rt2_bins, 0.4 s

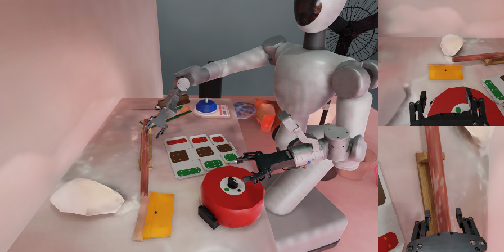R 663 -136 103, 61 25 -75, 79 -18 58, 47. L 464 320 212, 92 -26 -30, -26 -96 4, 70. Camera 762 745 646, -25 -82 -51, -95 30 -1

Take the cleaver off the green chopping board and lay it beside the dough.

0 104 98 126 137 128 110 82 128 128 128 128 128 128 0
